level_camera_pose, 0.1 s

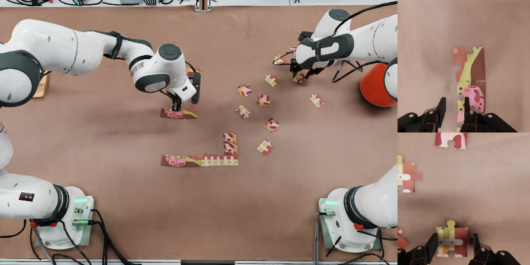R 439 1004 649, 0 100 0, 99 0 -15, 54. L -101 1004 504, 0 100 -2, -6 -2 -100, 30. Camera 1038, -1 94 35, 100 2 0
R610751412500600500599500485054 L475751376500600498494498400030

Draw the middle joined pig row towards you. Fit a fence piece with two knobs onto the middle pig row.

R610751412500600500599500485043 L475751376500600496494496400030
